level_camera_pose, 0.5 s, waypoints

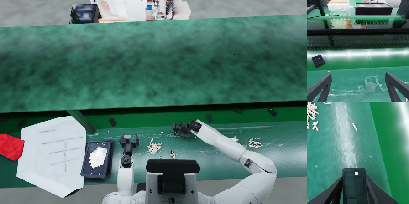R 155 1333 438, -49 87 8, 16 0 99, 39. L -191 1251 396, 2 33 94, 100 -1 -2, 89. Camera 1387, -2 88 47, 100 2 0
R539833360451587508516500599039 L452813349502533594600499498089

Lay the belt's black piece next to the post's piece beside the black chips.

R527839346450586508516500599030
